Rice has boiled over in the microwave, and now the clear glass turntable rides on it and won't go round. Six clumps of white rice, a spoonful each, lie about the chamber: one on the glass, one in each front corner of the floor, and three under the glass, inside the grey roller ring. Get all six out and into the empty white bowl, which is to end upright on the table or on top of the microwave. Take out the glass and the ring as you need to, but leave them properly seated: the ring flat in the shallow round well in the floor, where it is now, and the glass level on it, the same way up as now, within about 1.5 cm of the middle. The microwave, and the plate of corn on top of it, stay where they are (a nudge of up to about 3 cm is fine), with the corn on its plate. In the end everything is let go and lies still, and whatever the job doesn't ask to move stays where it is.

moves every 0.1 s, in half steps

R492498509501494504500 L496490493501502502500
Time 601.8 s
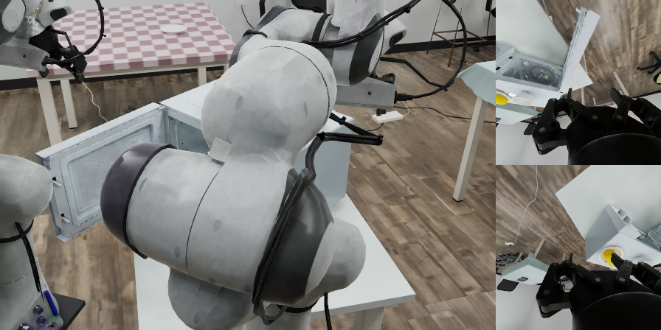C531 R554613487518587546404504528089e494572348 L398615536513588545405498531088e364572389

R483496518500490508500 L491482486502504506500
R459492536501484516495 L480466469500512513492
R438486555502478527495 L467448449500520521492
R438482555502478527495 L465444448502522520492
R435478560500478527500 L465440442504524520495
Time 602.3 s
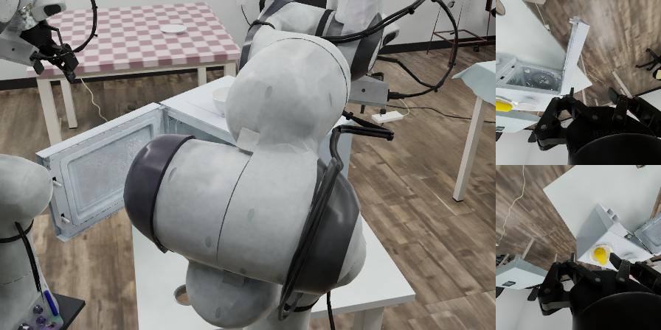C531 R547613491507587548402496522083e499570348 L395612532510590543407493537080e364573388

R429478562499480530500 L468444439505526522495
R424476566497478532500 L467446435503530522495
R444480549497482524500 L476458449503522518500
R442480549495484525494 L479460452503524518500
R434482552495484525494 L479464452503526518500
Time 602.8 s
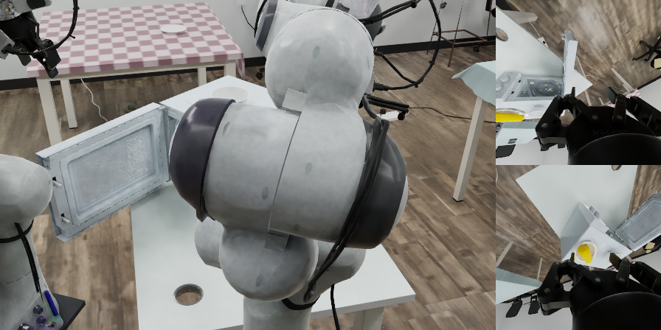C531 R534611502488587548403480512080e510563355 L389605523505591542415482550075e361581383

R424480557494482529495 L478462448502528520500
R439482546496484522500 L481466458503522516500
R438484549494486521500 L481466458503524518492
R432486551493486523500 L480466456502526520492
R421486556493486525500 L477466453503530522492
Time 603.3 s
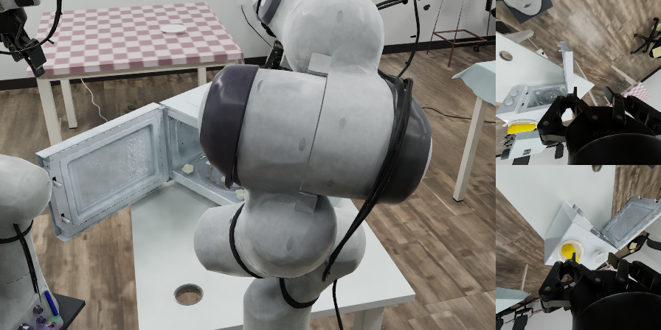C531 R522610510473586544406467506078e516557363 L386600517501591541426474561067e358585382

R439486546494488521500 L482470462503524518500
R438492549491490518495 L484470461503524518500
R432494551491492518495 L482470462502526520500
R419496555489492520495 L479470460503528522500
R435496546490494516500 L484472467503522518500
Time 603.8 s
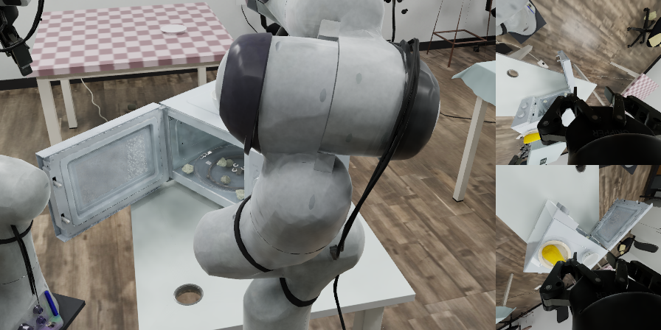C531 R509611517462584538409458502073e520552373 L383597512498591540438467571067e355588381

R433502546488498514500 L484474467503524518492
R429506547487500512500 L484474467502526520492
R417510551485502513500 L481472466503528524493
R431506542488502510500 L485474473503522518500
R430514545488504508494 L486474475503524518500
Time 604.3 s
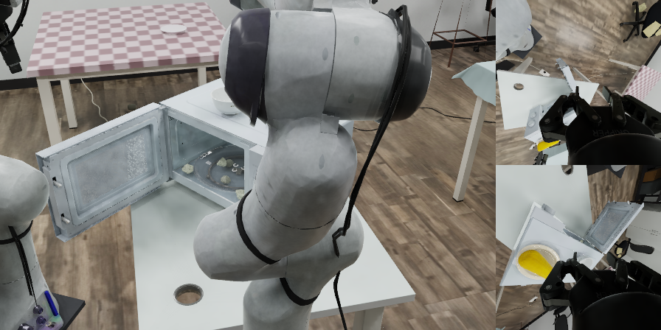C531 R497615523457585530411454505073e520548384 L382594509494591541452462579059e351590382

R429520547487506506494 L484476476502526520500
R421526550485508505494 L482474474501530523500
R435518541489508504500 L485478478502524518500
R435526541488510502500 L486476481503524518491
R433534540487512500500 L484476484504526520491
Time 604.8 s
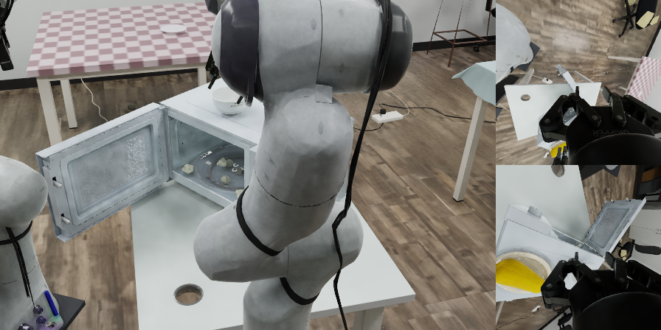C531 R487621528458587525412455511067e518546393 L380592507491591541466459585058e348590383

R426542540486514496500 L483474484503528522492
R439532534489510497500 L484478484503524518500
R441538533489512493495 L487478485503524518500
R446546534490514488495 L486476488502526520500
R443556532489516485495 L484476490503530522500
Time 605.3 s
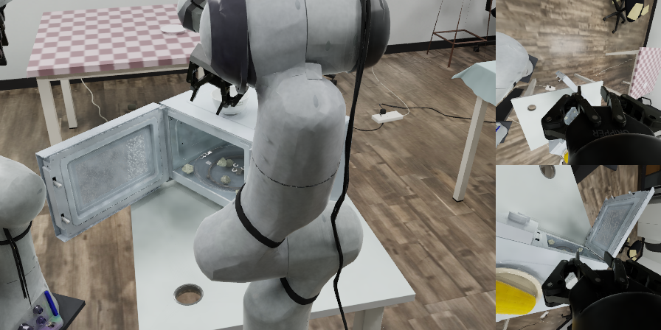C531 R475632532464591520411460523062e514545403 L378589507487590542485456589050e345590385

R456544526491512486500 L486478490503524518500
R458550526494514481493 L487478493502524518492
R460554525495516478493 L489476497502526520492
R453564525496520474493 L487474500501530523492
R450572522499520471500 L489472505501532523493
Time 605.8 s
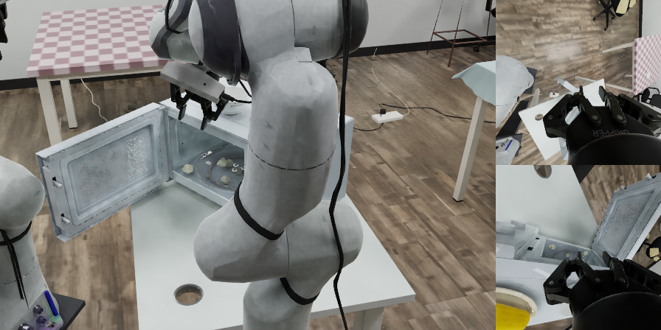C531 R468642534476595519410471532055e510545411 L377587508484588544501455590042e342590387

R453578523503522468500 L491472511501534525493
R458572521504520472500 L492474513499532523493
R464574520508520470500 L494474521500534525500
R469576520509520470500 L496472526498536526500
R475562520511516476500 L498476528496532522500
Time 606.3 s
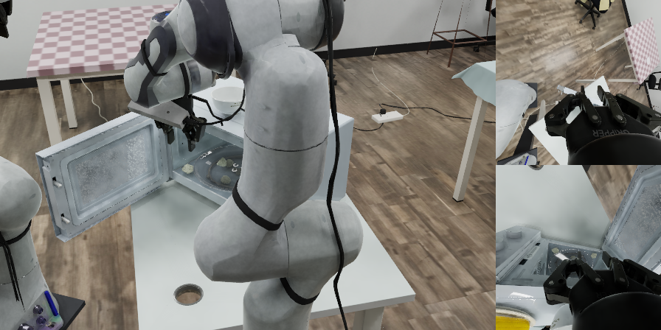C531 R461658535500597522411490544055e505547421 L377584510481585549525456586035e337590390

R476566518513514475500 L501474537497534524500
R481572519518514471500 L504472547498538528500
R483554518516512476500 L504474541498530521500
R485560519518512476500 L511474549499534523500
R493564525523512472500 L513472557498538526500
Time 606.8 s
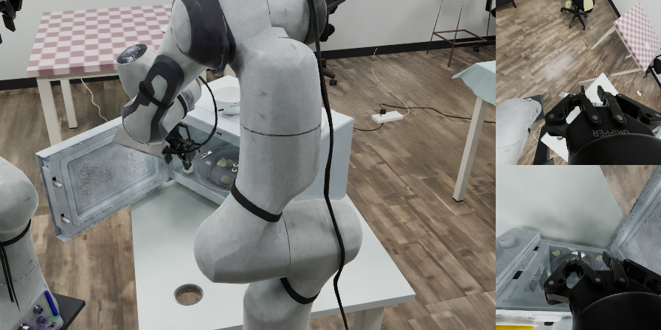C531 R459673536521593531414502551055e501550432 L378581516479583552549463579035e333586397

R511568534529514466500 L519472567499542530500
R521572540532514463500 L525472574497544532500
R532562557535512464500 L531474580497546532500
R539548570539512465500 L537476585498546534500
R544530587542510468500 L540480588498546534500
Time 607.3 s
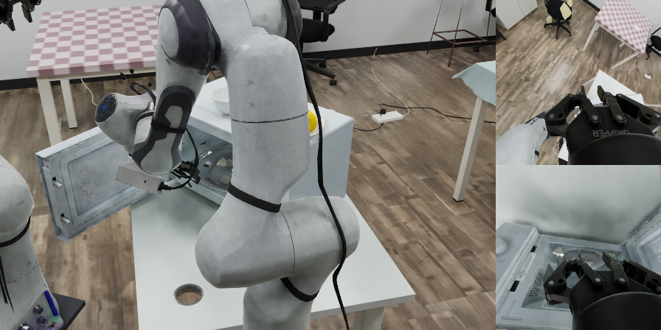C531 R465686541544577547420510559055e495556444 L383579529478579557575476562035e331580406

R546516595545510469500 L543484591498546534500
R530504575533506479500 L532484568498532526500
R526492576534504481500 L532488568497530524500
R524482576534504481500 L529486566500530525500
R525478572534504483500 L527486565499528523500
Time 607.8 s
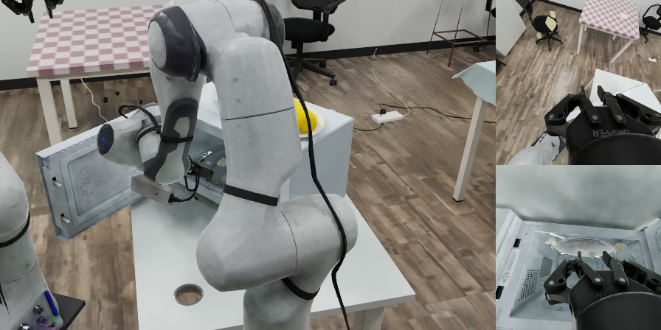C531 R473688553555560558424508564055e489563452 L389579540478577560588488546035e331573415

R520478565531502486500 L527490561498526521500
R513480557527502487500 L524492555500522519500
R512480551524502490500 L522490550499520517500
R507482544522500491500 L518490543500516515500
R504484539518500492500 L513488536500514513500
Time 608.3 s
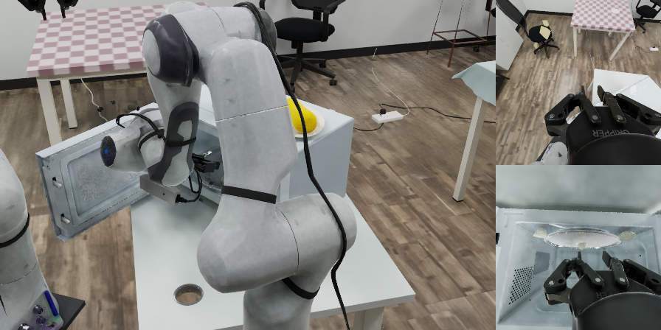C531 R477685562561547564426504567055e486567455 L393581549478575562594499534035e333568421

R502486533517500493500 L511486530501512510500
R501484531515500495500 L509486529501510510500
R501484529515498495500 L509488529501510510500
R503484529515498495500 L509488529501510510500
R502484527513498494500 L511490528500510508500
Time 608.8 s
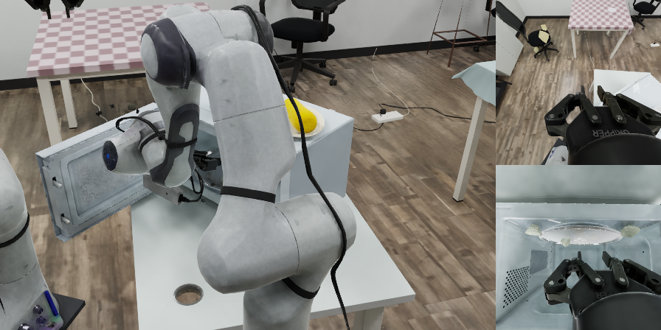C531 R479684565562541567426502567055e485568457 L395581552478575563595503530035e334567423

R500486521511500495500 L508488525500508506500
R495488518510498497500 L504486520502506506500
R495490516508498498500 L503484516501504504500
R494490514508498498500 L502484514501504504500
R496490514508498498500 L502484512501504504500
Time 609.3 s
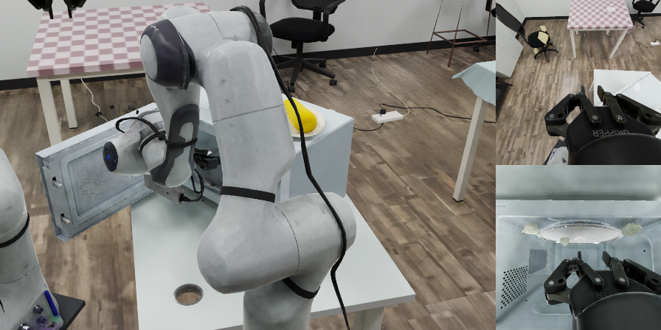C531 R479683566562540567426501568055e485569457 L396582553478575563596504529035e334566424

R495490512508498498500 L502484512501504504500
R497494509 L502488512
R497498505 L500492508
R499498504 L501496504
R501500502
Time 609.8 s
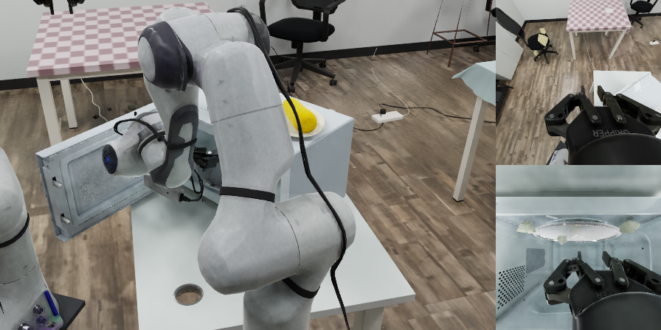C531 R478683568562537569426500567055e484569457 L396580555478574564596505527035e335565426

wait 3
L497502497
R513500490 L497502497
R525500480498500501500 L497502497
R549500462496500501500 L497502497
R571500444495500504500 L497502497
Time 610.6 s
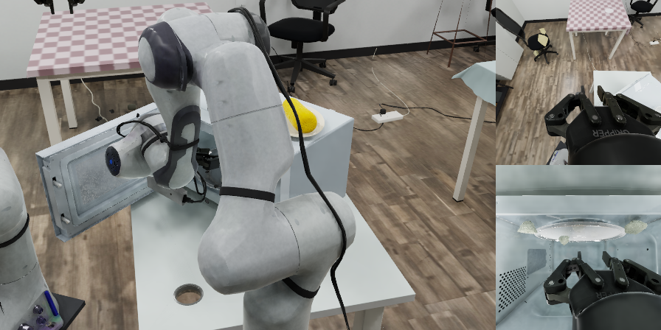C531 R480683568563536569426500567055e484570457 L396580555478574564596505527035e335565426

R573496439493500504500 L497502497
R576498441492498507500
R572500448490498509500
R562502456490498509500
R547510469492498509500
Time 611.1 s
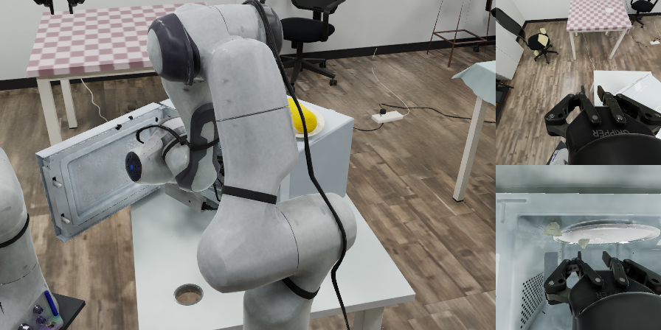C531 R494686561563539567426501568055e489566455 L396580555478574563596506528035e335565426

R531514480494498508500
R521518487494498508500
R516520491494498506500
R515520493494500506500
R512520492495500506500
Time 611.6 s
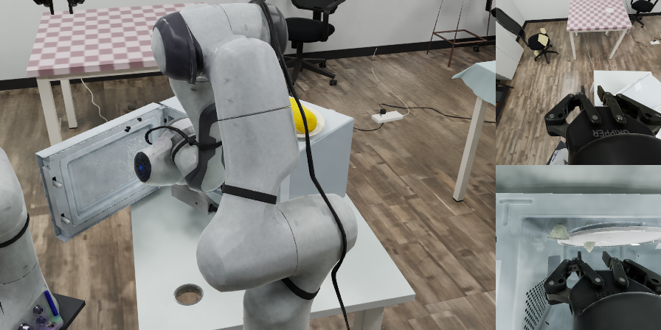C531 R497688561562541567426501567055e490566456 L396580555478574563596506528035e335565426

R511524495495500506500
R510526497495500506500
R510528499495500506500
R508522500495498506500
R504516501495498506500
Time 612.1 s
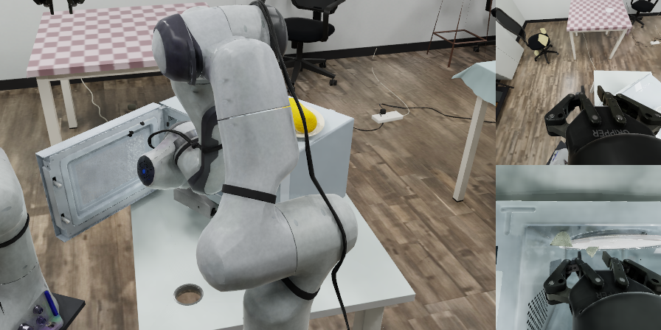C531 R498691561561542567426501567055e490567457 L396580555477574563596506528035e335565426

R503510501
R503508501
R503506501
R502506499
R502506499497500503460
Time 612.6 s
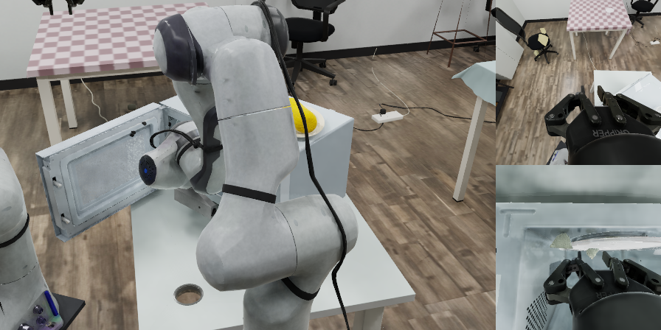C531 R499692561561543567426500567054e491567457 L396580554478574563596505528035e334565425

R502502499499500503460
R499500498500500500460
R497498499500500500463
R495498497500500500478
R496498499500500500483
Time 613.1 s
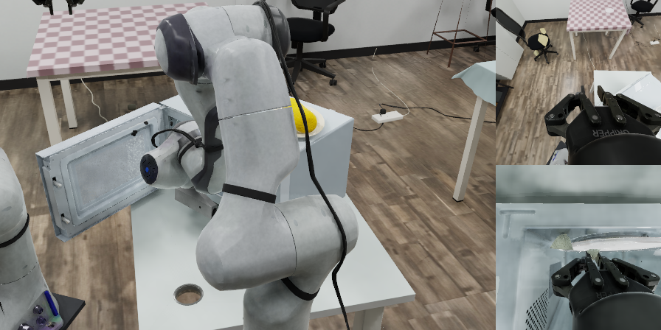C531 R499693561560544567426500567017e491567457 L396580554478574564596505528035e334565425

R499498498500500500483
R502498499499500498483
hold
hold
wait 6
R496492495503500497490
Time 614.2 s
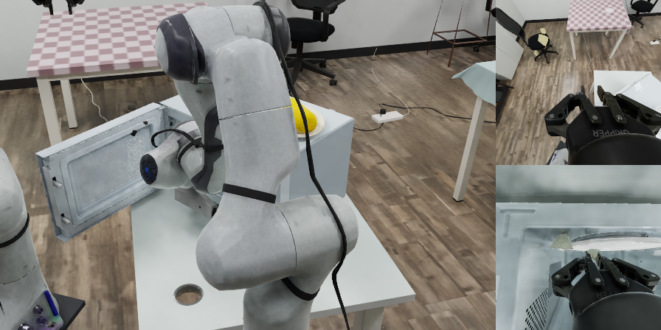C531 R499692561560544567426501567017e491567457 L396580554478574564596505528035e334565425

R496484493506500494490
R481466481512502490490
R467450468513502490490
R439436446509502495490
R422424424501506502490
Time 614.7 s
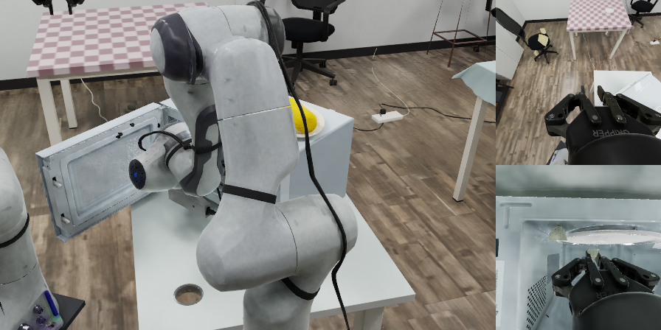C531 R493687559563537569426501567017e490565455 L396580554478574564596505528035e334565425

R421422414494508508490
R429422413491508511490
R441430418489508512490
R467450433490506509490
R455448428487508512490
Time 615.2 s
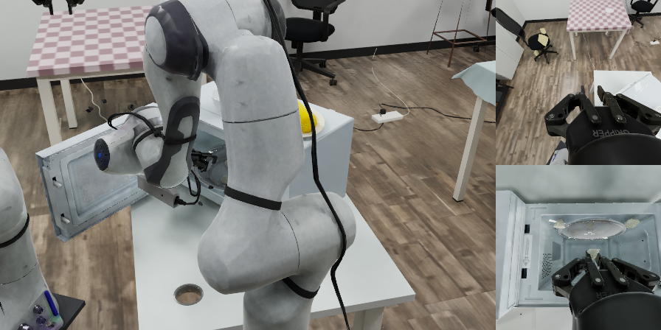C531 R478674549562543566427500568017e490558444 L396580554478574564596505528035e334565425

R438444417483510514490
R433424420481506519490
R436404430481502519490
R473382460479498521490
R503372484478494524490
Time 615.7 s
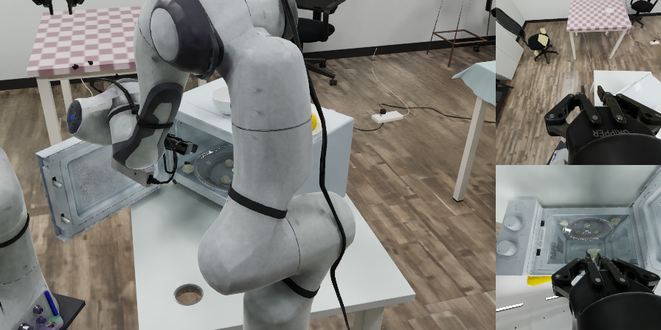C531 R467662540560554560428502570017e494552433 L396580554478574564596505528035e334565425

R529366506477492526490
R545364517477490528490
R549364522477488528490
R543366524477486528490
R539380532477490526490
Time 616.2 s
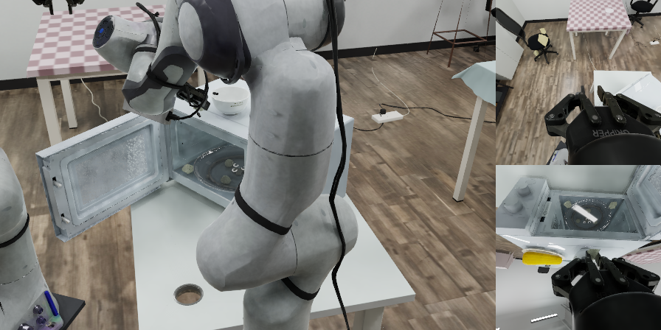C531 R475635545548569554423503564017e506546417 L396580554478574564596505527035e334565425

R536392543479492526490
R541436556484500522490
R544474568487506519490
R536502562490510516490
R528538563492512513490
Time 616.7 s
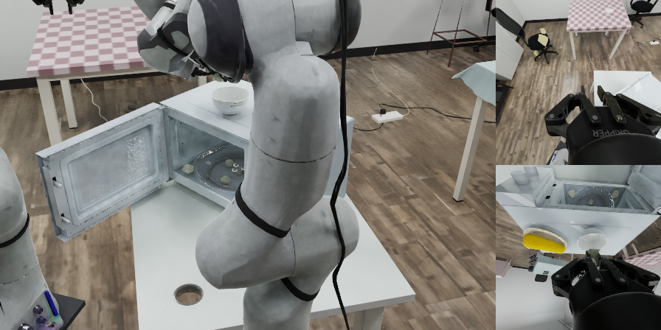C531 R487620552542578547423503563017e509545415 L396580554478574564596505528035e334565425

R517556562493510513490
R511562555495510512490
R502560546497508511490
R496552535499506511490
R491542526501506510490
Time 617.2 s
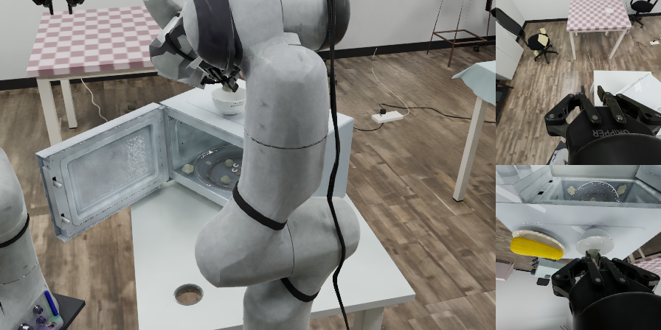C531 R492631559542580543425505566017e507547424 L396580554478574564596505527035e334565425

R489534520501506510490
R491528518503506510490
R491524518503504510490
R492524515505504509490
R494524514505504509490
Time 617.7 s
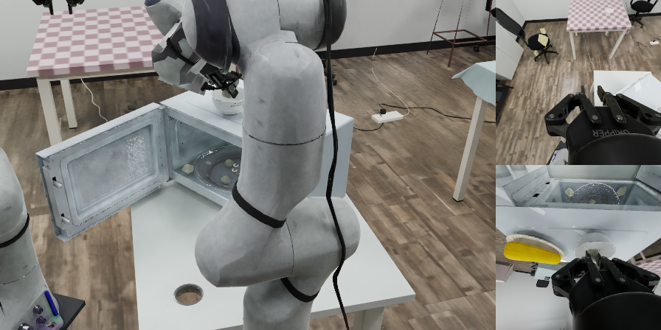C531 R492635561541581542425504566017e506548426 L396580554478574564596505527035e334565425

R493526513504504507490
R495524510504504507490
R495520510504504507519
R497514509504504507519
R497510509504504505519
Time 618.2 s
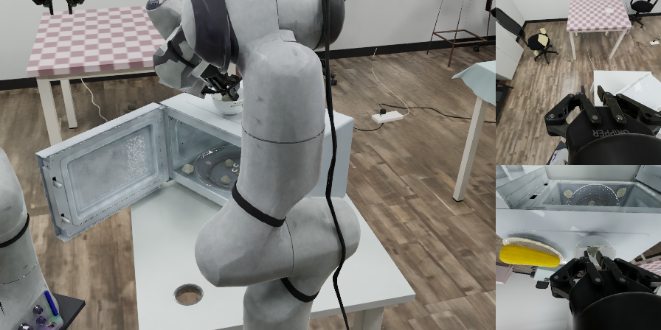C531 R492637561541581542425504566030e506548427 L396580554478574564596505527035e334565425

R496508508504504505510
R496508508504504505500
R496508508504504505500
R496508508504504505500
R495506506
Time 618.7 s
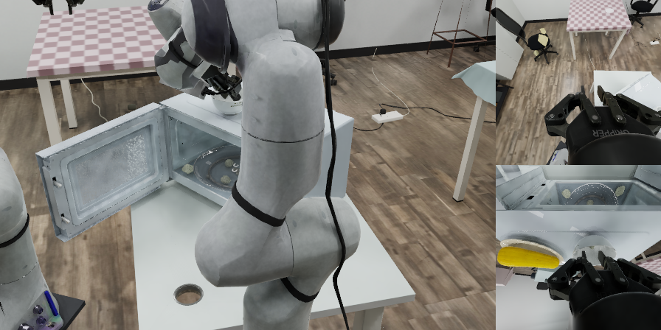C531 R492638562540581542426501568036e506548428 L396580554478574564596505528035e334565425

R494504502
R494500500
R496498499
R497498499
hold
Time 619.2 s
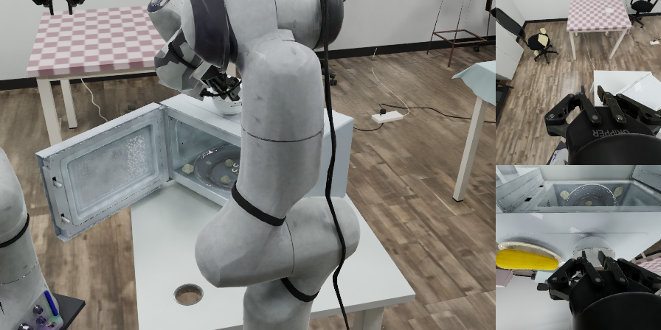C531 R491638562539582542427500568036e506548428 L396580554478574564596505528035e335565425

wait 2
R500486500
R500474500
R500444500 L510506505502504499500
R501418497 L518512509503506501500
R502424493 L518514509503506501500
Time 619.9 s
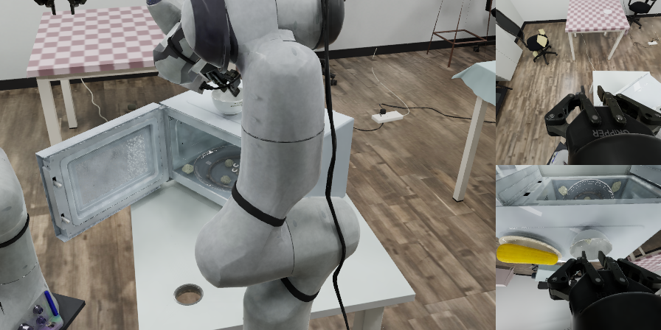C531 R491632564540580544427499568035e506548428 L397580555479573565596505526035e335565426

R512418486490498501500 L531528518502512508500
R524418482484498501500 L546540527504520513500
R524428484482498502500 L546542527502520514500
R542434487476498503509 L555550527502524518500
R557442488471498507509 L562552525502528520500
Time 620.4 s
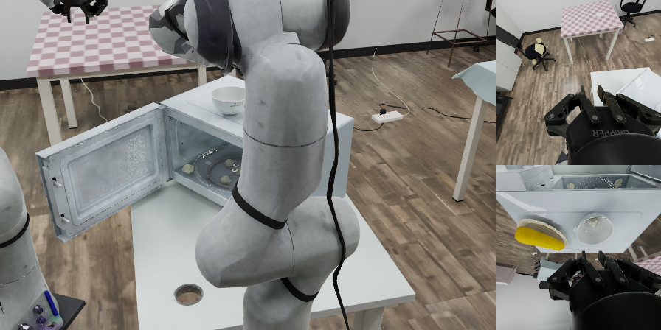C531 R496619562541583537427505569040e508547425 L405587559479569569598512517035e337563428

R568448491467498508509 L566552523502530520500
R573450494468498510500 L571558518503532522500
R573454498466496513500 L573560513503534524500
R563464501469496514500 L569556508503532524500
R546476507474494512500 L570560501503532524500
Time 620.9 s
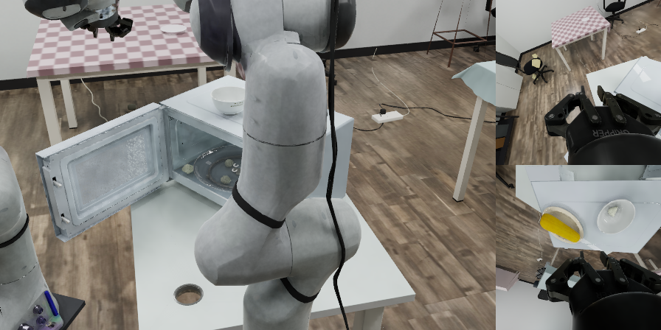C531 R512610560536591522427513567044e509547426 L418598562482564575597526501035e340559432

R528486510481494512500 L569560499503532524500
R516492510485494511500 L566558496503530524500
R504496507488496508500 L567560492503530524500
R500498506490496507500 L567562487504530526500
R493500504492496507500 L566560484503528524500
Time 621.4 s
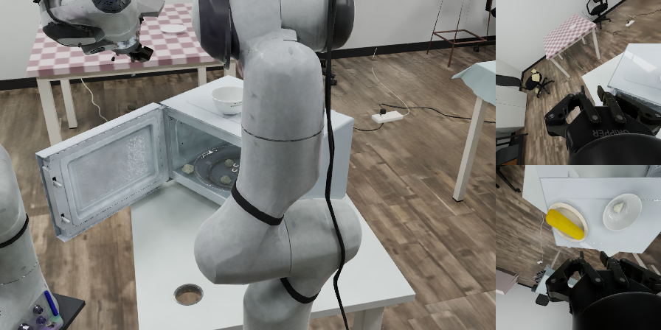C531 R516608561534592517426515566044e509548429 L429608561486559579591539487035e344556435

R493502504494496506500 L565562480505528524500
R494502502494496506500 L566562475505528524500
R494500502494496506500 L563560474507526523500
R497500503495496506500 L562564470507526523500
R497500503 L561564466507526523500
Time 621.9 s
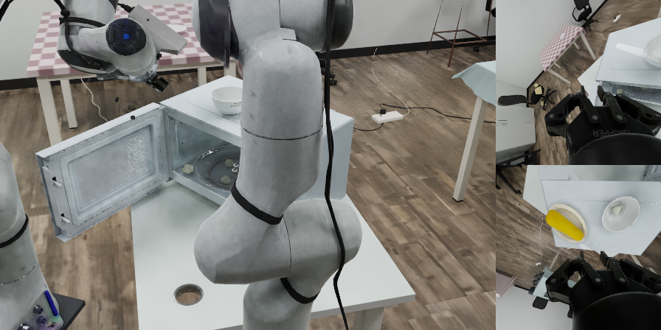C531 R516608561532594516425515565044e509549431 L440623556492555583579555471035e351552440

R497500503 L559564467507526523500
R496500499 L556564466509526522500
R496500499 L556566464509528522500
L553564462508526520500
L551566461507526521500
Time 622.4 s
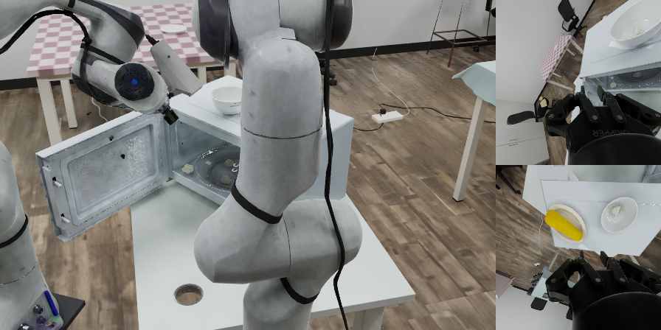C531 R515608561531594515425515564044e509549431 L449637550499550586563567462035e359549443

L551566461507528521500
L549562464508528520500
L549564464508528520500
L549568462508528520500
L548562464508526518500
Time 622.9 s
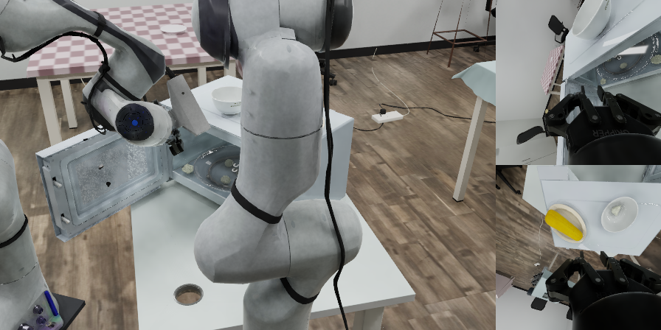C531 R515608561531594515425515564044e509549431 L456650543507548588547576455035e368546447

L550564466508530518500
L553564467508532518500
L547556471507528517500
L550558474508530518500
L557562474510532518500
